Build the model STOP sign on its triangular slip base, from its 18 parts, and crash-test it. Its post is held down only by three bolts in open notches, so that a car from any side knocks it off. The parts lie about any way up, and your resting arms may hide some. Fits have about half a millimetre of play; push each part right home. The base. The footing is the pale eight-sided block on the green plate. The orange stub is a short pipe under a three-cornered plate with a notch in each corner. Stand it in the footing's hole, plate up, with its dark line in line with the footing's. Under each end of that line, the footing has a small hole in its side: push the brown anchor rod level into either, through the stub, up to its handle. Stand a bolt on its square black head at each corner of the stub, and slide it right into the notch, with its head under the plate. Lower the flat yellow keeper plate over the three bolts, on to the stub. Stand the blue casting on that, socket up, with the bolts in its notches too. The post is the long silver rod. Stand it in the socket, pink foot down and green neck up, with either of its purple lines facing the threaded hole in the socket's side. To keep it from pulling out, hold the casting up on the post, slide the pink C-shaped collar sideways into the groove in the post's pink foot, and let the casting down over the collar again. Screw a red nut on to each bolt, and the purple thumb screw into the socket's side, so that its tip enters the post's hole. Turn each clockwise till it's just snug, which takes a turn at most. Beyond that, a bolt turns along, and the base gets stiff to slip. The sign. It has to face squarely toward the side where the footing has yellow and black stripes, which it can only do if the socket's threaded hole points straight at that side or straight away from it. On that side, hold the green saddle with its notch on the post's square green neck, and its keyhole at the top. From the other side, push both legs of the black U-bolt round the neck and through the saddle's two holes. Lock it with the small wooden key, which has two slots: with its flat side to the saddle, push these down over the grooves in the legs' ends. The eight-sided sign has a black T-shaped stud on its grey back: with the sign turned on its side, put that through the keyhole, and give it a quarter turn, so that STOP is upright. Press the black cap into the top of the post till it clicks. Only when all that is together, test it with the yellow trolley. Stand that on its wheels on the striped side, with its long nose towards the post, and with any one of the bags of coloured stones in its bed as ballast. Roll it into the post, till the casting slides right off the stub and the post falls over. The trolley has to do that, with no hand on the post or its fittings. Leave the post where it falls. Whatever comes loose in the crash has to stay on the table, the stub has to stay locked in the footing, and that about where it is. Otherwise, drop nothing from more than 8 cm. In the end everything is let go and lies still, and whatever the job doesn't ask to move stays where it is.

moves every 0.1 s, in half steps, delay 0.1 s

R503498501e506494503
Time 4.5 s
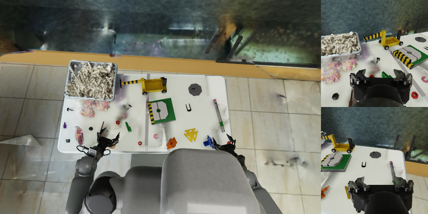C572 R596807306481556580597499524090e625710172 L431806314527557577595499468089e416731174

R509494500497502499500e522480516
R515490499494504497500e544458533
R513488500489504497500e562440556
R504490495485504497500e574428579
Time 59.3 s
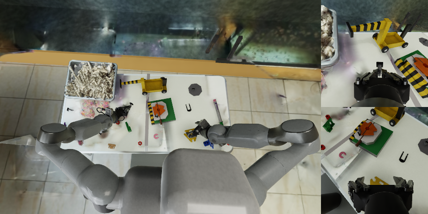C572 R553823321470591529570500572090e634687281 L451835362543568560590469470012e388711280

L559446505463462472490
L566452506464462474490
L581456503465464471490
L585462503465464471490
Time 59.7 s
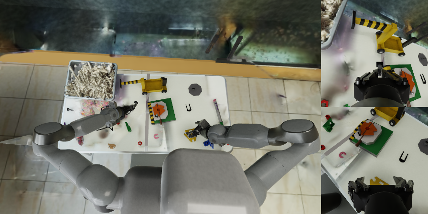C572 R553823321470591529570500572090e634687281 L462827361541576551585448508012e387709280

L583464504464464474490
L583466504464464474490
L583470504463462472490
L581476503463462472490
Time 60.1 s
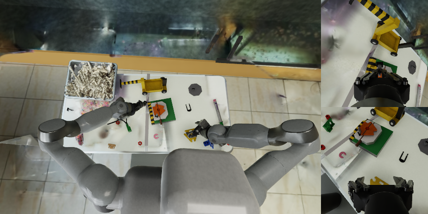C572 R553823321470591529570500572090e634687281 L479822360544580540567441545012e390712283

L578482503462462475490
L574484504462462475490
L574486504463460472490
L567492504460456471490e565650426
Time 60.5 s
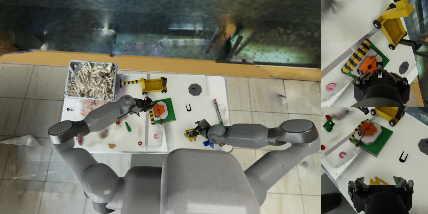C572 R553823321470591529570500572090e634687281 L496819359550582529541448575012e398725282

L555504506460456471490e580632432
L543512509460456471490
L528528506458458472490
L528532506460458471490e593578450
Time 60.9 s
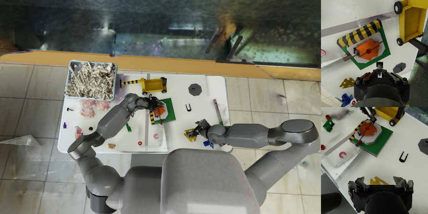C572 R553823321470591529570500572090e634687281 L508820358559578521507469595012e413750270

L524538503459458474490e593568454
L523538501460460475490
L509540504477476485490
L499546503490490494490e547520487
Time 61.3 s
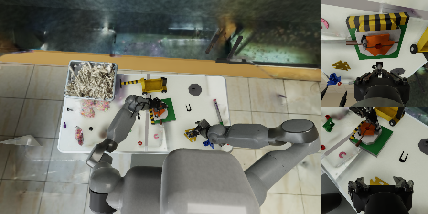C572 R553823321470591529570500572090e634687281 L515827358567572518479496598012e430762263

L493536504495494498490e543518487
L498522501496496497490
L494510505
L494504505e510504497
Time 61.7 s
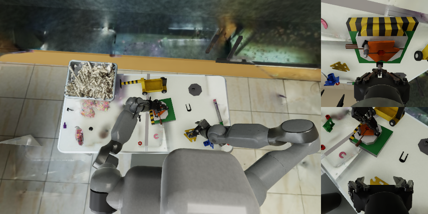C572 R553823321470591529570500572090e634687281 L515833357568571517476499597012e436765261

L496500505e510504497
L497498504
L496500502
L495500503
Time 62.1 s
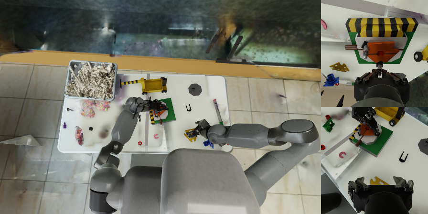C572 R553823321470591529570500572090e634687281 L515834358568571518476499597012e438765260

L496500502
L496500502
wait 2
L498504501
L496508502498498501490
L497510504e530508493
L499508507e538510491
L505506502
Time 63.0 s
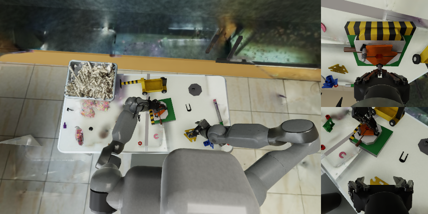C572 R553823321470591529570500572090e634687281 L514835359567572518475499597012e440766260

L500508500
L501506497
L503504496e512504496
L497504495e512504492
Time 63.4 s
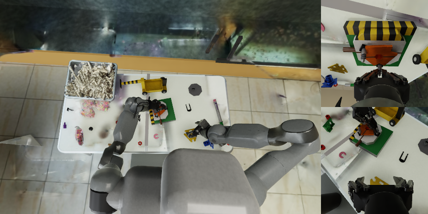C572 R553823321470591529570500572090e634687281 L514836359568571518475499597012e443766260

L492504493
L490504494
L488504495
L487504496
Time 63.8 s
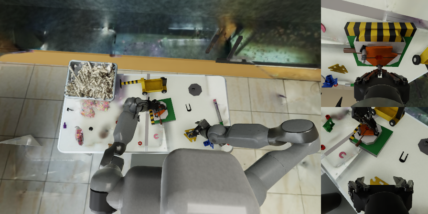C572 R553823321470591529570500572090e634687281 L513836358568571518475500597012e443767259

L488504495
L488504495e509504491
L487504493e508504489
L491504496
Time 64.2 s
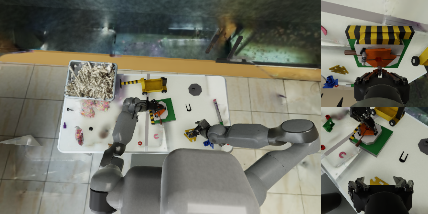C572 R553823321470591529570500572090e634687281 L511836358568571518475499597012e443767258

L494504497
L494504497
L494504497
L494506497
L494506497
L494506497
L494506497
L494506497
L494506497e471494504
L494506497e442484514
L492506497e432478521
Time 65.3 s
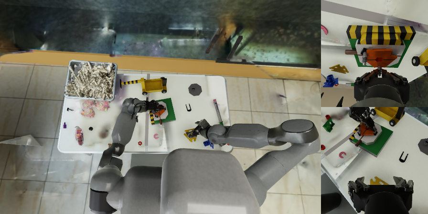C572 R553823321470591529570500572090e634687281 L510835358569570518474500597012e441766258

L492506497e442476523
L494506497
L495508498
L493508499
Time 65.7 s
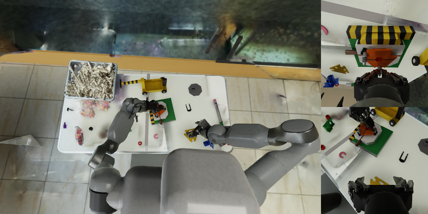C572 R553823321470591529570500572090e634687281 L510835358568571518475500597012e431763261

L493506499
L493506499
L493506499
L493506499
L493506499
L493506499499500503514
L493506499499500503512
L496504500499500503510
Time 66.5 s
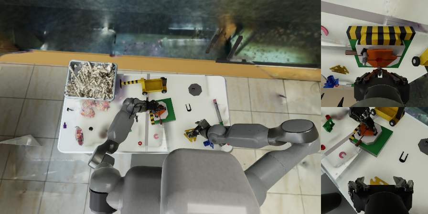C572 R553823321470591529570500572090e634687281 L509836357568571518475500597017e431763261

L507496501
L506498499
L506498499
L504498500
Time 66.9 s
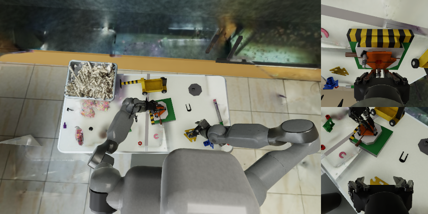C572 R553823321470591529570500572090e634687281 L509836357567572518475500597023e431763261

L484476495
L462452492
L460430496e487506466
L474416498e501508470
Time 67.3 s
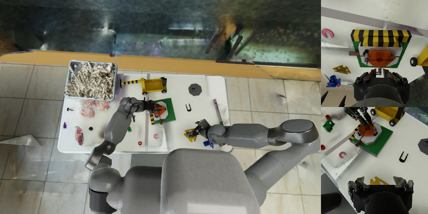C572 R553823321470591529570500572090e634687281 L505831356567573517475500597023e428762259

L496400502
L498392505
L500432504e503504494
L498472505e512506494
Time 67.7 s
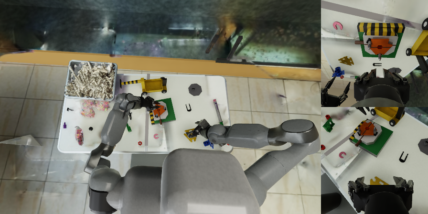C572 R553823321470591529570500572090e634687281 L503813356567572517475500597023e427763256

hold
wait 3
L501498502e499500498
L502496508506502503500e496498505
L504494516512506510500e491494514
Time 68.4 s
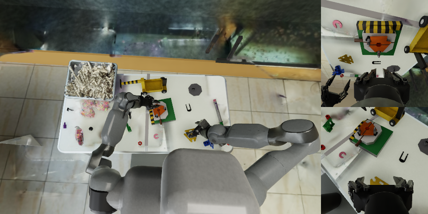C572 R553823321470591529570500572090e634687281 L503812356567572518475499597023e428763257

L505488527517510516500e489488526
L508482537524514519500e484482535
L509478543527518522500e479478542
L509474547532520526500e477472548
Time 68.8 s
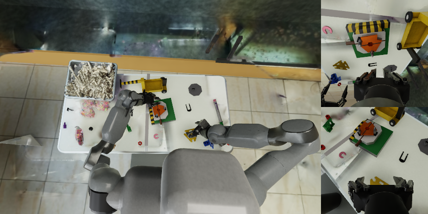C572 R553823321470591529570500572090e634687281 L504809362560577523484484597023e426761262

L508468554538522530500e473466552
L509462556542526533500e469460554
L509458556544528533500e469454557
L509454556548530536500e467448558
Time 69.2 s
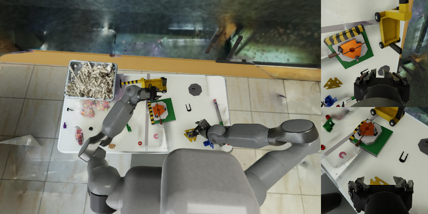C572 R553823321470591529570500572090e634687281 L505803373547580536506456590023e420754272

L507452553549534538500e464440557
L507448548549538538500e464434557
L502448544550538540500e462428553
L500454536549540542500e460422550
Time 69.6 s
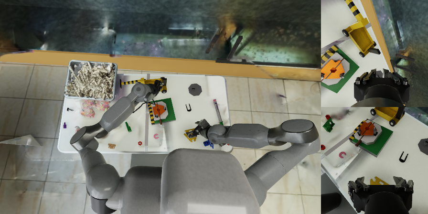C572 R553823321470591529570500572090e634687281 L506793384537576554540435564023e413742283

L499460523546542541500e460418545
L490466516542544541500e458414537
L480476506540546542500e458412528
L472486494535546542500e456408520
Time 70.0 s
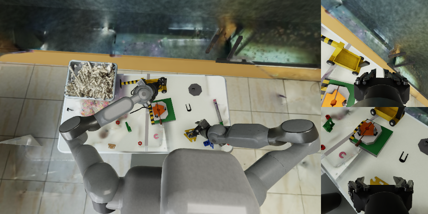C572 R553823321470591529570500572090e634687281 L505785389535566567574437524023e405725291

L459502481529544543500e459408512
L450512472524544542500e460410505
L436522463518542540500e460412496
L422532454512540541500e462416488
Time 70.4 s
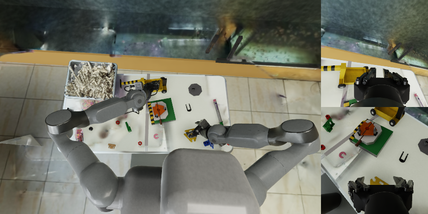C572 R553823321470591529570500572090e634687281 L497785386538562568591461486023e397707293

L411538445507538539500e463420481
L403542438503534537500e464424474
L394548429498532535500e466430468
L392550418491528531500e468438465
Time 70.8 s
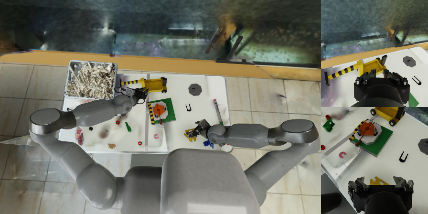C572 R553823321470591529570500572090e634687281 L479793374537570561590487459023e389692289

L391546415490524528500e471444461
L397544409486522525500e473450460
L399542406484520522500e474458459
L408538404485516519500e476464458
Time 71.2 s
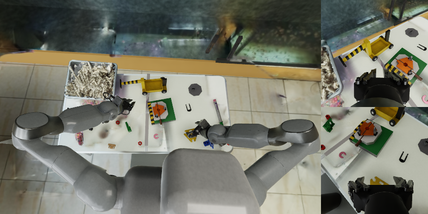C572 R553823321470591529570500572090e634687281 L458802357533581548582501443023e383681281

L414538403484514517500e479470459
L430532403482512514500e483476462
L436526411483510511500e483480464
L449522418486508507500e485484467
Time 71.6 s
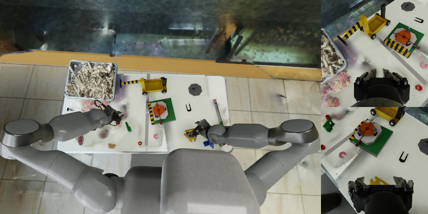C572 R553823321470591529570500572090e634687281 L442810337527589535576503435023e379675274

L457520425487506505500e488488472
L469516435487506505500e490492476
L474512450490504503500e493496481
L484506465494502501500e494496485
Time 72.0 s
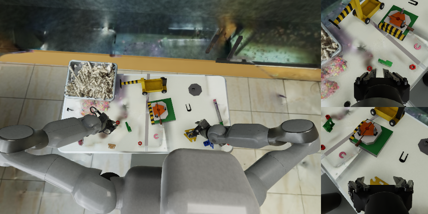C572 R553823321470591529570500572090e634687281 L434814323525593526572500431023e377673268

L491504478e497498490
L498502492e498500496
hold
hold
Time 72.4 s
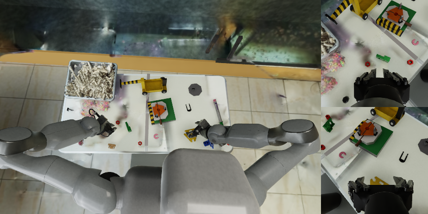C572 R553823321470591529570500572090e634687281 L432815319525594523572499430023e377672267

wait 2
L468480512498512519500
L436462524497526538500
L421458543498530544500
L413474540497528542500e556432574
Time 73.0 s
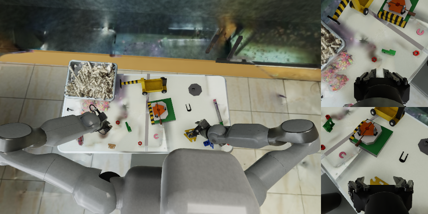C572 R553823321470591529570500572090e634687281 L424810322510597520563509423023e380667271

L393498546498526539500e563450582
L375514551497526538500
L367530548496522536500
L369536552498520535500
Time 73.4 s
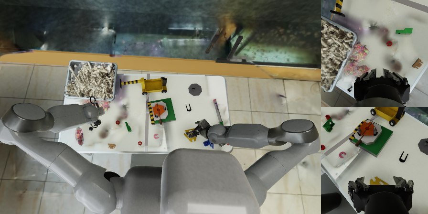C572 R553823321470591529570500572090e634687281 L403811332488598518542522412023e391659285

L371540551498520535505
L370542549497520533505
L375548549497522533500
L373550550498522535500
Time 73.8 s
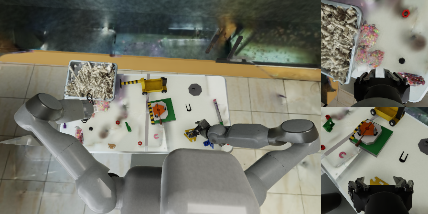C572 R553823321470591529570500572090e634687281 L378819342468593520522528406027e399668297

L386562545498524539500
L394570543497526542500
L416584537497528542500
L420584537499528541500
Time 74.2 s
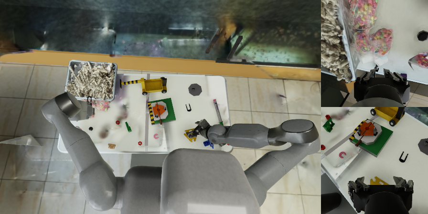C572 R553823321470591529570500572090e634687281 L357833350448582526497528404027e408687306

L442570528498518526500
L455546526500508513500
L471522526503502505500
L486516516
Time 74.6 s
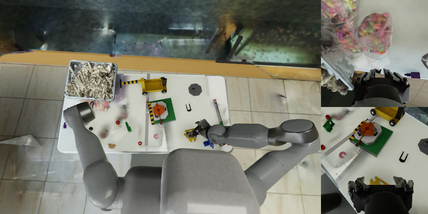C572 R553823321470591529570500572090e634687281 L346845354439573530482525405027e415709307

L494506510
L499502507
L502500504
hold
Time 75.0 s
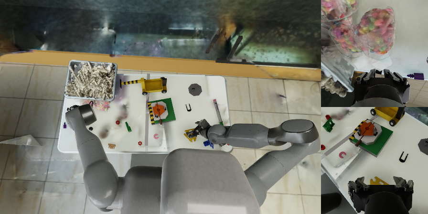C572 R553823321470591529570500572090e634687281 L344847356438572531482525405027e415713306

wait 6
R493480486495528498500
R488462472488554495500
R470450459487560496500
R466450461487560496500
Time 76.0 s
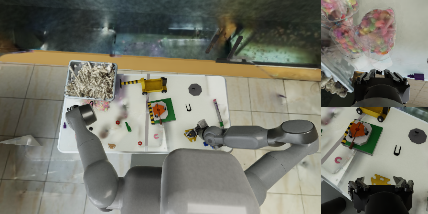C572 R554818318482593531586500551090e634688281 L344847356438572531482526405027e415713306

R466456464487552497500
R468460469490544498500
R478472480493530499500
R482482487496516500500
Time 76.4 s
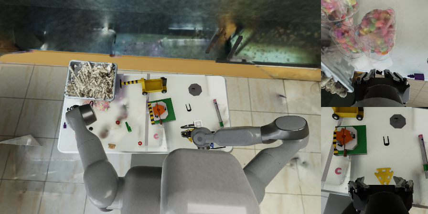C572 R551810311496596527599499515090e630692286 L344847356438572531482526405027e415713306

R490492494497508499500
R492498497
hold
hold
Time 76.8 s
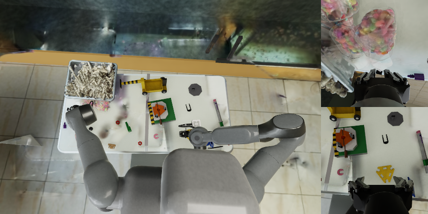C572 R549808310498597526599499510090e628693288 L344847356438572531482526405027e415711306

hold
L525454492503492492500
L548408484505482484500
L558382486508476480500
L563388474505476479500
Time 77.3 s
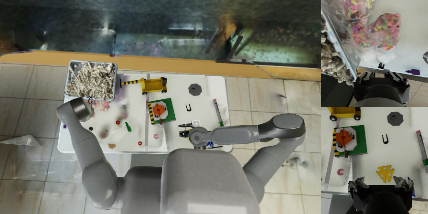C572 R549808310498597526600499510090e628693288 L350834355441575528492530405027e411696307

L566394471504476478500
L567396472505476479500
L574408473505478479500
L582418471505478479500
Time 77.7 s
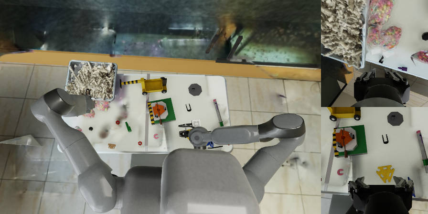C572 R549808310498597526600499510090e628693288 L363812351448582522513533407027e405669303

L592434468504480482500e505418475
L601444468504482482500e517428485
L604452466503484485500
L603456465505482484500
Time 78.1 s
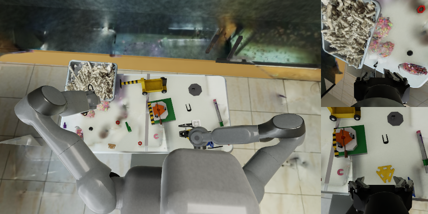C572 R549808310498597526600499510090e628693288 L381799346456588518531534411027e405653298

L613460466505482484500e518450486
L614460468505482484500e531448495
L611460470505486484500
L608464465505484484500
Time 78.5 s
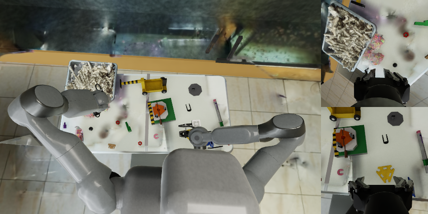C572 R549808310498597526600499510090e628693288 L403790339463592516547533418027e408644295

L615468465505482484500e529462496
L618472466505482484500e547460507
L615476470505484484500
L615484465504482482500
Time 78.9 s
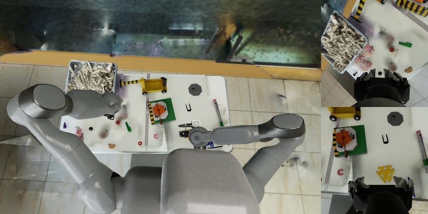C572 R549808310498597526600499510090e628693288 L426784332472595515562529428027e413637294

L619486465507482483500e562468515
L620484467507482483500e580462520
L613490466505482484500
L611500467506480481500
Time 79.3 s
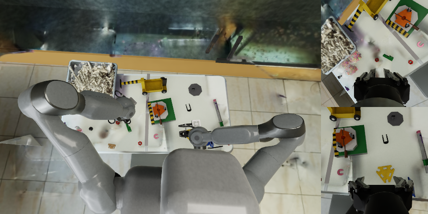C572 R549808310498597526600499510090e628693288 L450781326482597515576523439027e423633297

L606532466505478479500
L602556466507476478500e520560553
L588582466506472477500
L582596467505472475500
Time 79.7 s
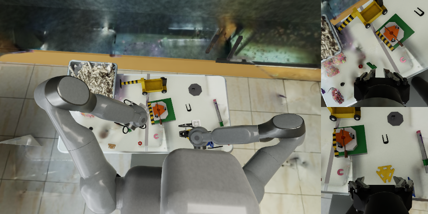C572 R549808310498597526600499510090e628693288 L472788320495598520589514456027e428640304

L567596472504474478500
L558588477503476480500e492624542
L539562484503484487500e483596524
L523540488501490493500
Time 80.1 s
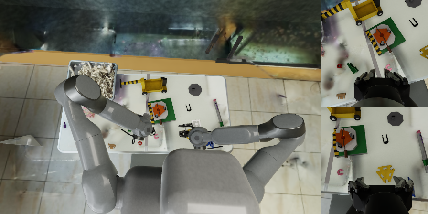C572 R549808310498597526600499510090e628693288 L485805315506597523596501472027e429661314

L511516499503494496500
L503508501
hold
hold
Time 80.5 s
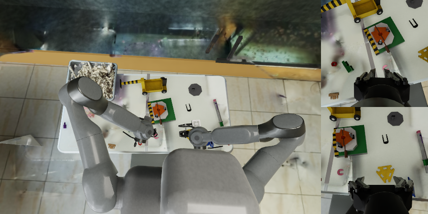C572 R549808310498597526600499510090e628692287 L487808314507597524597499476027e428667315

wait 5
R547504500
R596510502
R632512502
R633512501
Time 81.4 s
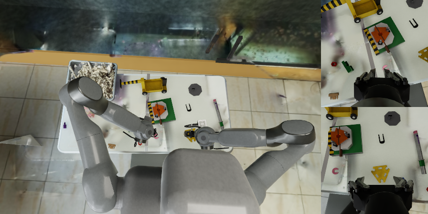C572 R559810310497597526599500512090e635690278 L487809315507597525597499476027e428668316

R632512504
R633512505
R622510505
R610508504
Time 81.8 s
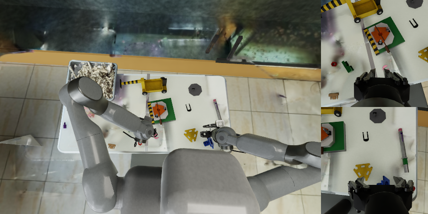C572 R583812311497597525599500512090e647686257 L487809315507597525597499476027e428668316

R575506502
R553502502
R522500500
R512500501
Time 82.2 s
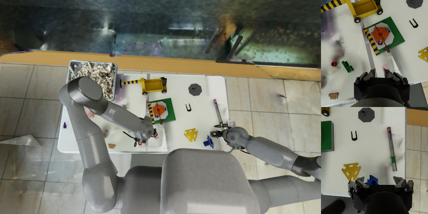C572 R596813311498597526599499510090e650685244 L487809315507597525597499476027e428668315

hold
hold
L459502508
L420506514
L393508515
